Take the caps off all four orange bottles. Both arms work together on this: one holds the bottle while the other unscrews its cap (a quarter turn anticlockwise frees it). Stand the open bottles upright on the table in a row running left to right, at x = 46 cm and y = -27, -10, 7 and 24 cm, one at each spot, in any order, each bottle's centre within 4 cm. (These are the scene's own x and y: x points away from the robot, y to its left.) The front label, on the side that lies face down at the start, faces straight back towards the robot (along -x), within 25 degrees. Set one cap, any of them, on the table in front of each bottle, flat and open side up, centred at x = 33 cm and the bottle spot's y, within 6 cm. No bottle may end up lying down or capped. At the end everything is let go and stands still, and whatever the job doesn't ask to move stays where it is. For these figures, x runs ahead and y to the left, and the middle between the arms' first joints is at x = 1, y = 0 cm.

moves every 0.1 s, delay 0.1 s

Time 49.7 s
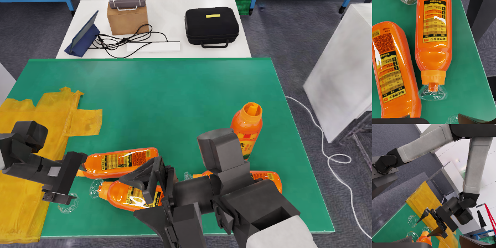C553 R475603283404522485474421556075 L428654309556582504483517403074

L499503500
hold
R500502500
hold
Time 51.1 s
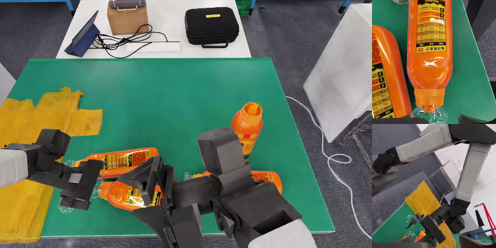C553 R475602283403522486474421555075 L436662308555583503482515403074

L501502500502498500500
L500500495502497500500
L499499491501496500500
L499496487500496500500
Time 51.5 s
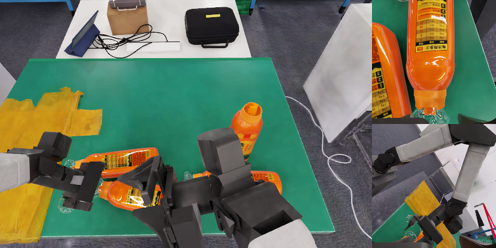C553 R475602283403522486474421555075 L437664308555583506483518403074

L499494484498495500500
L499494483498496500500
L500495482497496500500
L500495482497496500500
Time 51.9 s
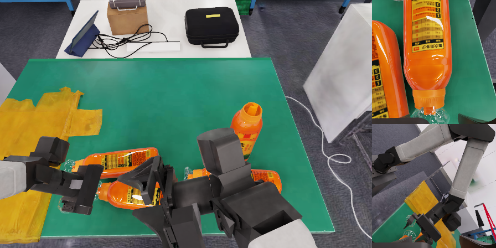C553 R475602283403522486474421555075 L436664306555583509487520403074

L500495484497497500500
L501495487497498500500
L501495489497499500500
L502495490
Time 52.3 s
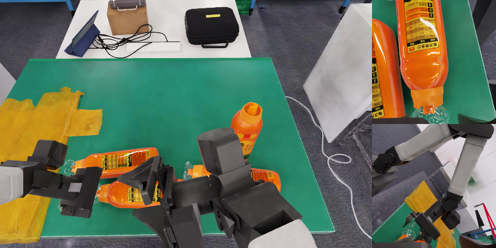C553 R475602283403522486474421555075 L436664304554584511490519402074

L502495490
L501495491
L500495492
L500496494
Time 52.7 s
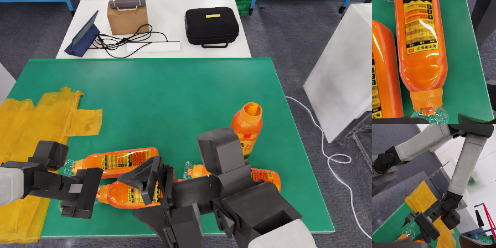C553 R475603283403522486474421555075 L436664303554584510490518402074

L500497496
L500499498
hold
hold
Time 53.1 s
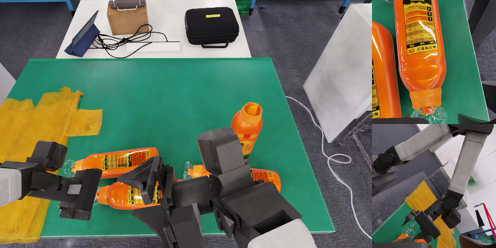C553 R475603283403522486474421555075 L436663302554584509490517402074

hold
L499502505503496499500
L499504511505492499500
L499503511505493499500
L499506514507492500500
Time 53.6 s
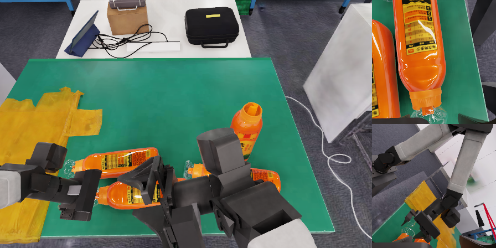C553 R475603283403522486474421555075 L436664302554583511493517402074

L500508515508493500500
L500509515508493500500
L499508514507493501500
L498508513506495501500
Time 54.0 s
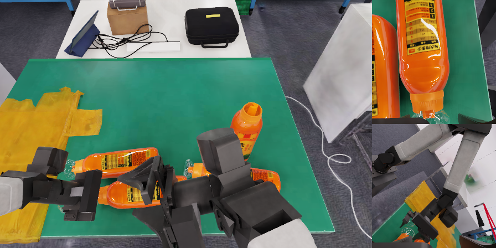C553 R475603283403522486474421555075 L436666303554582517499521402074

L497510512505496501500
L496511511504497501500
L496510510504498502500
L496509509503498502500
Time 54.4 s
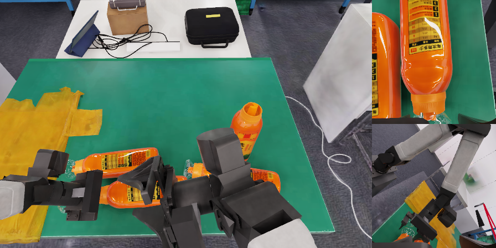C553 R475603283403522486474421555075 L437667304554582520501523403074

L496508509503498502500
L496508509502498502500
L496508509502499502500
L496508508502499502500
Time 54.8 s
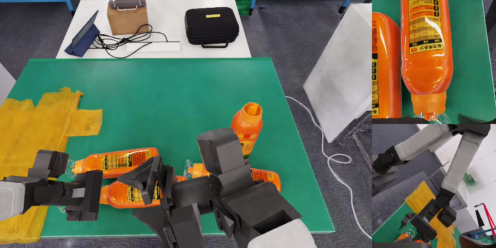C553 R475603283403522486474421555075 L437667304554581521502524403074

L497506507
L497504505
L498501503
L500499503
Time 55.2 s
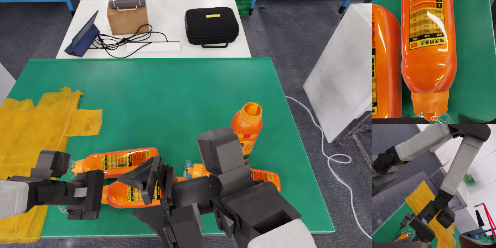C553 R475603283403522486474421555075 L436669305552583522502524403074

L501498503
L501498503
L501498502
L502498502
L502498502
L502498502
L501499502
L501499501
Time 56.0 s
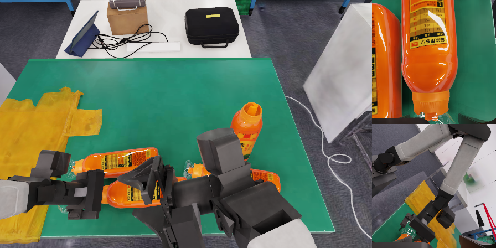C553 R475603283403522486474421555075 L435669306552583522502525403074

L501499501
hold
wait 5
L501499500500500499460
L501499501500500499460
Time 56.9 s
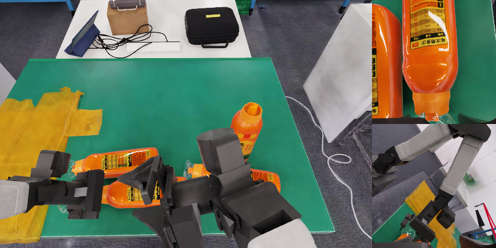C553 R475603283403522486474421555075 L436669306552582523502525403069

L501500499500500500460
L501500499500500500460
L500500499500500500460
hold
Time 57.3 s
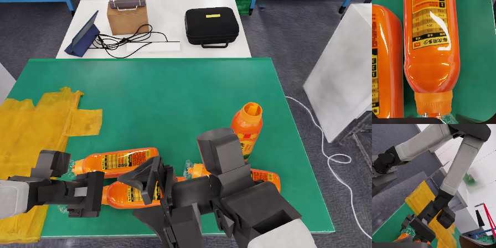C553 R475603283403522486474421555075 L436669306552582523502526403063

L500494500
L501488500
L500476500
L500464500
L501450500499498499490
L503440501498496498490
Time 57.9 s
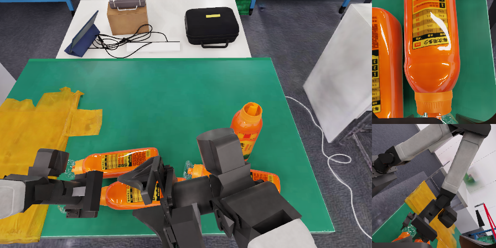C553 R475603283403522486474421555075 L436665305552583522502524403063

L507433492491489494490
L511431480483483491490
L516438467474477487490
L521446459468473485490
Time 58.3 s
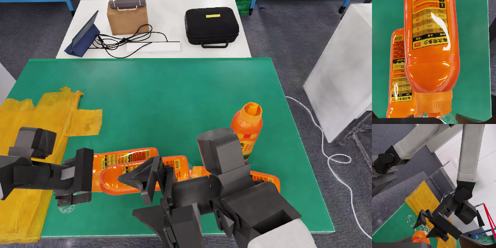C553 R475603283403522486474421555075 L437646308553581525513521403063

L523454454464471483490
L524457452463469483490
L524457455463469483490
L525455458464468483490
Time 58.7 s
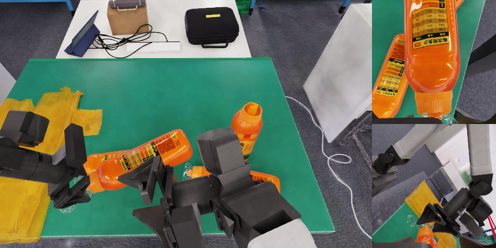C553 R475603283403522486474421555075 L441635301559579516541488410063

L526452461466469483490
L526451463466469483490
L526450465466469483490
L526449467466469483490
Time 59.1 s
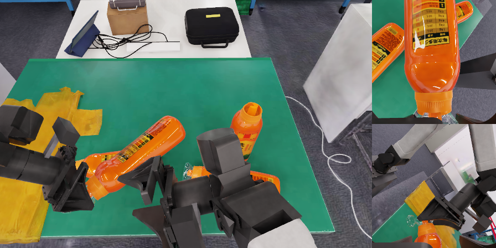C553 R475603283403522486474421555075 L446626292566574511561454436063

L525449469466469483490
L525448471466469483490
L525448473466470483490
L525449473466470483490
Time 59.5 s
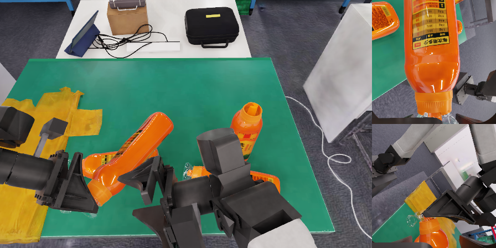C553 R475603283403522486474421555075 L452617284574567510567430475063

L525455475465472484490
L525460476465474485490
L523469483470479487490
L520475488476483489490
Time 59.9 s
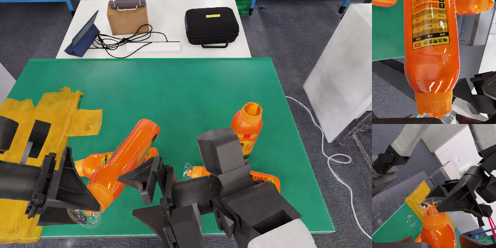C553 R475603283403522486474421555075 L457606277579560511558420518063

L513482495486489492490
L508487499494494495490
L505490500499497496490
L504492499502499497490
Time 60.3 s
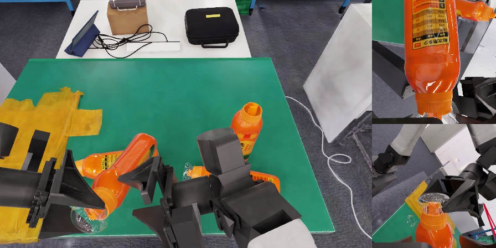C553 R475603283403522486474421555075 L461604275581557511549422538063

L503493498503500498490
L503494497503501498490
L502495497503501498490
L501497498
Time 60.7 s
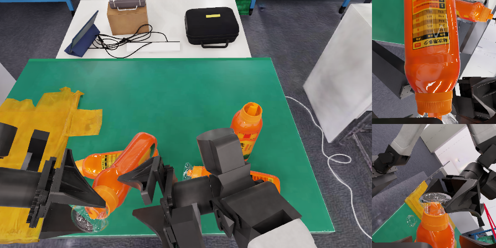C553 R475603283403522486474421555075 L461602275582556512548421539063

hold
hold
hold
hold
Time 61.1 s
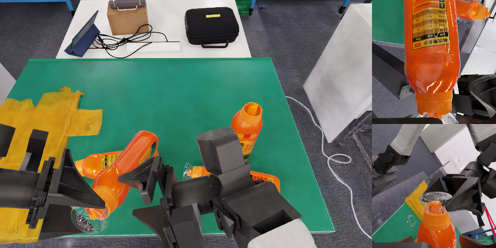C553 R475603283403522486474421555075 L461602274583555512547420537063

R490502499499501500500
R482503499498501500500
R480503500
R482499505502503500500
R485498509503505500500
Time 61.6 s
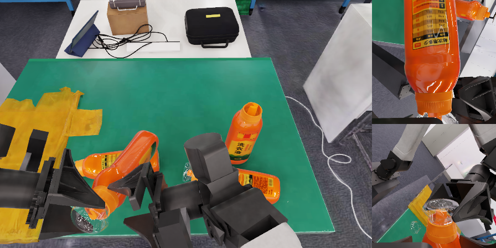C553 R470605280404521482472424558075 L461602274583555512547420537063

R486500509503505500500
R487501509503504500500
R491501509503504500500
R491501509503504500500
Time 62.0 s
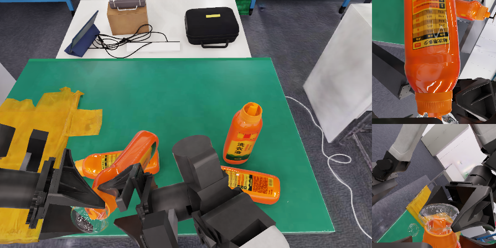C553 R466605280404521482472424558075 L461602274583555512547420537063

R491501508503504500500
R490501507503504500500
R491501507503504500500
R494501507503504500500
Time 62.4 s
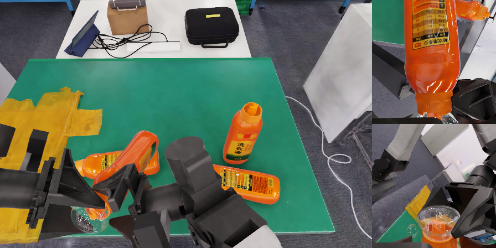C553 R464605280404521482472423558075 L461602274583555512547420537063

R497500508503504500500
R498500508502503500500
R498500507502503500500
R499500507502503500500
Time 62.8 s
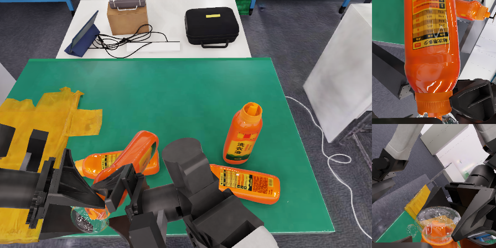C553 R463606280404522483473423558075 L461602274583555512547420537063

R499498506503503500500
R499499505502502500500
R499499503
hold
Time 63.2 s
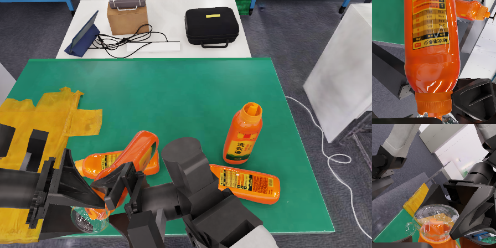C553 R463606281404522485474422557075 L461602274583555512547420537063

hold
hold
hold
R500500500500500500460
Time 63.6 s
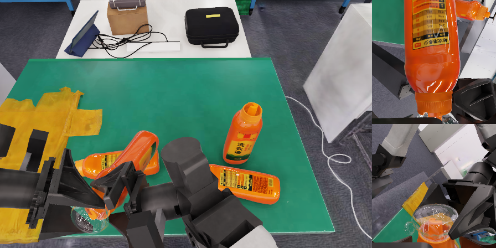C553 R463605282403522486474422557075 L461602274583555512547420537063

R500500500500500500460
R500500500500500500460
R500499500501500500460
R500499500501500500460
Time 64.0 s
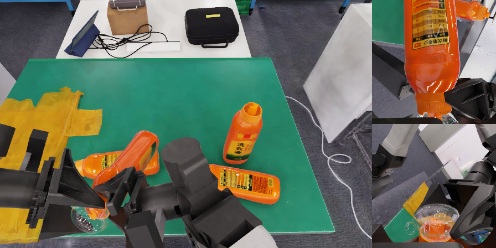C553 R463606281404522486474423558049 L461602275583555512547420537063

R500499500501500500460
R498496499498503505490 L499496499496498498490
R497493497496505510490 L498492498492496496490
R495486494492510517490 L497484496486492491490
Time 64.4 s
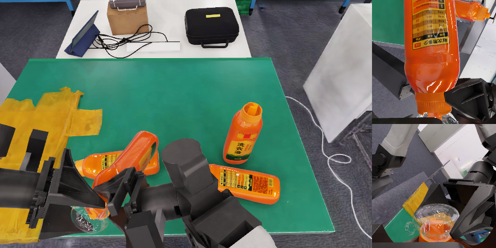C553 R462606281403520486476422558049 L461602274582555512548421538063

R494478493489514522490 L496475495481489487490
R492471492487517525490 L496468494478486484490
R492467493486518526490 L496463495477484483490
R493467493485519526490 L497462495475483483490
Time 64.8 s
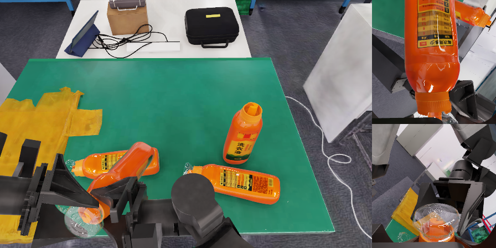C553 R460605279400502499498426567049 L459600272584552513538425554063

R494468492484520526490 L497463495474483483490
R496470491484521525490 L497464495474483483490
R496472490484522524490 L497466495473482484490
R497473491484522522490 L498467496473482484490
